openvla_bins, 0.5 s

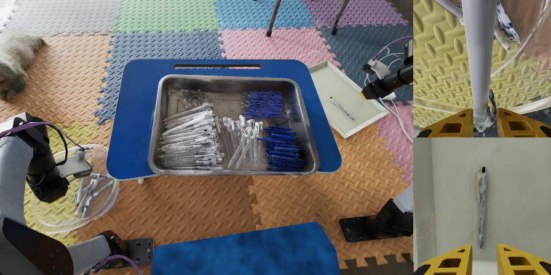R 610 -169 768, -19 20 96, 85 -45 26, 15. L -417 150 544, -30 65 69, 70 65 -31, 15. Camera 474, 5 -45 -89

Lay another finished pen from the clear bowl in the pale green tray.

116 129 115 125 120 132 131 133 122 123 138 135 115 0
